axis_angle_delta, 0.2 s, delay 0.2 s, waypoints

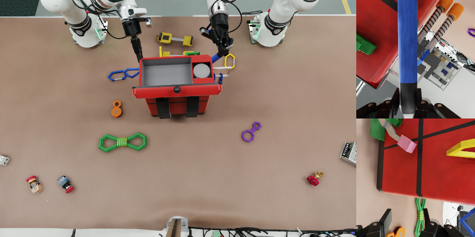R 280 -164 202, 79 23 -57, 57 8 82, 54. L 292 204 284, 100 6 -3, -7 81 -58, 29. Camera 863 31 1039, -33 -2 -94, -1 100 -2

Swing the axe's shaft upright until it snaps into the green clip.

right position: 0.0 0.0 -0.2; rotation: -0.66 -0.25 -0.71 0.2; gripper: 5.4
left position: 0.7 -8.1 3.0; rotation: 1.00 0.02 -0.01 21.3; gripper: 0.0
